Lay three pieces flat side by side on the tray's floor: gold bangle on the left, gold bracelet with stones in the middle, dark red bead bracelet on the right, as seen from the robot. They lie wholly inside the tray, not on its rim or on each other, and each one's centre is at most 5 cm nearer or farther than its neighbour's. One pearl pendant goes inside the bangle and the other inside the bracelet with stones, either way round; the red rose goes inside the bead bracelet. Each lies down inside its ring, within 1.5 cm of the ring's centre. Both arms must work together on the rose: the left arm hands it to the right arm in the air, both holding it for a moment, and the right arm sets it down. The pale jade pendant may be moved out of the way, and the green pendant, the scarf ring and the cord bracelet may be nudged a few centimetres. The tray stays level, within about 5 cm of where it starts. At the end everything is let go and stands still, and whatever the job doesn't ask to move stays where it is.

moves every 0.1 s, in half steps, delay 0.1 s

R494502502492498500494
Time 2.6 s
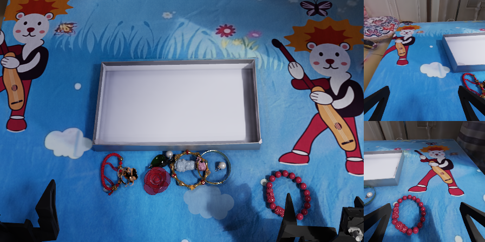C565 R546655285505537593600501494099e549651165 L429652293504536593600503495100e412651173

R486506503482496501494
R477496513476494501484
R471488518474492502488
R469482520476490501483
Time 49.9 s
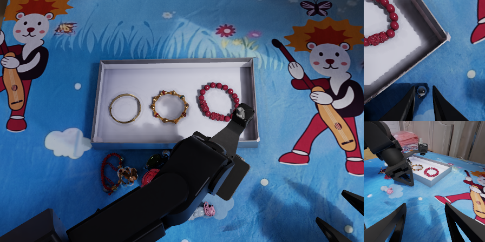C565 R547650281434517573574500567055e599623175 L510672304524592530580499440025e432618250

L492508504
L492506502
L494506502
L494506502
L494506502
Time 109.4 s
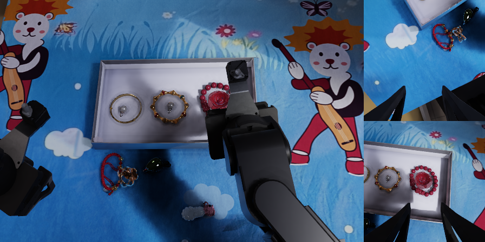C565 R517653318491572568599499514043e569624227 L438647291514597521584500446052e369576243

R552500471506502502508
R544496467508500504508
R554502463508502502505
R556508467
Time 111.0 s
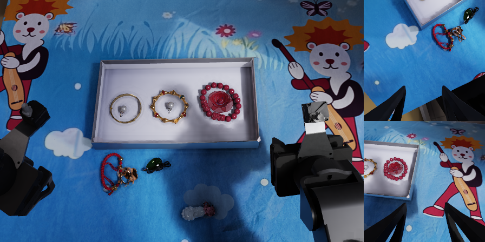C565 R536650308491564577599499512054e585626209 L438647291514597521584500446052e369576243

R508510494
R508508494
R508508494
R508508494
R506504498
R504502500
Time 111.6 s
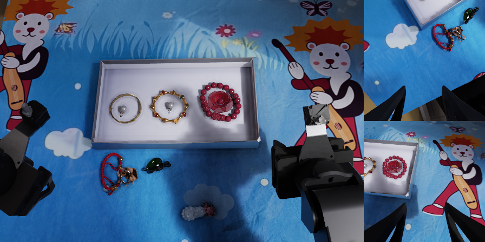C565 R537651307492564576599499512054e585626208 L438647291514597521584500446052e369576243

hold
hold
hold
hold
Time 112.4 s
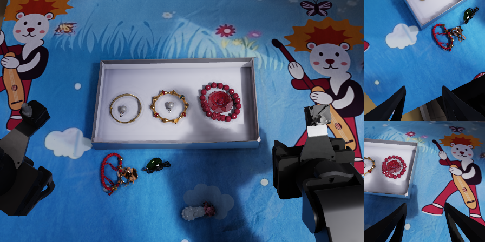C565 R537651307491564576599499512054e585626208 L438647291514597521584500446052e369576243

hold
hold
hold
hold
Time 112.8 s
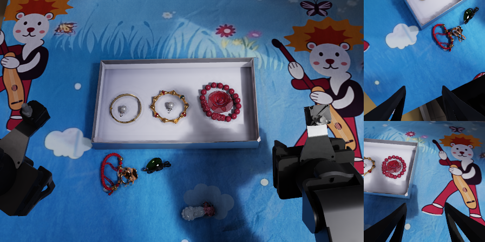C565 R537651307491564576599499512054e585626208 L438647291514597521584500446052e369576243

done
